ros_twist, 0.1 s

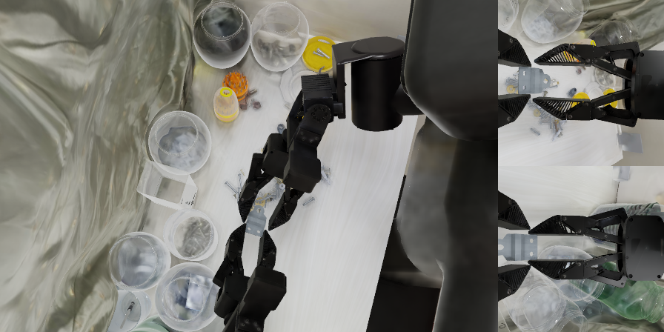R 192 82 211, 14 71 -69, 98 0 20, 43. L 193 115 204, 13 -76 -63, -98 0 -20, 34. Camera 183 169 1049, 6 -20 -98, -96 -29 0

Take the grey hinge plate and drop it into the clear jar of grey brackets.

right_twist: {linear: {x: -0.002, y: -0.001, z: -0.007}, angular: {x: 0.00, y: 0.00, z: 0.00}}
right_gripper: {position: 0.048}
left_twist: {linear: {x: 0.003, y: 0.004, z: -0.001}, angular: {x: 0.00, y: 0.00, z: 0.00}}
left_gripper: {position: 0.015}
